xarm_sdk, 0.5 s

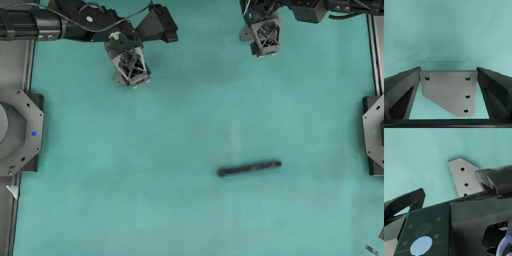R 241 -119 41, 9 11 -99, 97 22 11, 64. L 162 166 33, 1 -1 -100, -88 -47 0, 53. Camera -142 7 805, 20 2 -98, 1 -100 -2
right.set_servo_cartesian([240.8, -119.3, 40.8, 173.4, -5.2, 103.3])
right.set_gripper_position(838)
left.set_servo_cartesian([162.4, 166.1, 33.3, -179.8, -0.9, -62.2])
left.set_gripper_position(690)

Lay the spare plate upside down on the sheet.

right.set_servo_cartesian([259.2, -121.6, 28.5, 178.4, -1.0, 104.3])
right.set_gripper_position(849)
left.set_servo_cartesian([164.0, 166.9, 15.6, -179.8, -0.1, -62.4])
left.set_gripper_position(154)
